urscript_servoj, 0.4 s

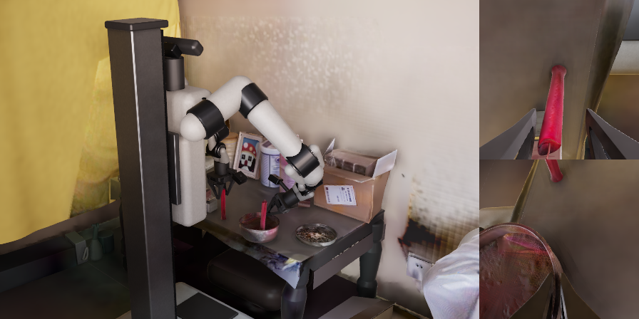R joints -24 45 -50 -88 11 5 -69, 347 -78 60, -33 69 -65, 94 15 -31, 6. L joints -70 33 -105 -105 38 50 -14, 295 97 101, 1 0 -100, -100 1 -1, 44. Camera -1063 -1122 905, 72 60 -34, 64 -77 0
servoj([-0.4113, 0.7806, -0.8683, -1.5341, 0.1980, 0.0873, -1.1974]) # right
rq_move(237) # right
servoj([-1.2196, 0.5707, -1.8292, -1.8397, 0.6669, 0.8696, -0.2370]) # left
rq_move(130) # left

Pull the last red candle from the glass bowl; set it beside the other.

rq_move(255) # right
servoj([-1.2656, 0.6032, -1.8179, -1.8922, 0.6736, 0.8878, -0.2679]) # left
rq_move(129) # left
